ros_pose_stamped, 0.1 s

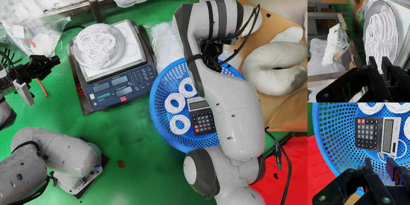R 534 61 259, -30 -39 -87, 60 64 -48, 31. L 237 592 247, 93 -23 -29, -28 7 -96, 18. Camera 124 23 1033, 25 19 -95, 60 -80 0
right_pose: {position: {x: 0.5336, y: 0.0606, z: 0.2593}, orientation: {x: -0.352, y: -0.902, z: 0.241, w: 0.070}}
right_gripper: {position: 0.0314}
left_pose: {position: {x: 0.2373, y: 0.5919, z: 0.2473}, orientation: {x: -0.493, y: 0.633, z: -0.470, w: 0.367}}
left_gripper: {position: 0.0176}

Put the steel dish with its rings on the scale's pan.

finished: true
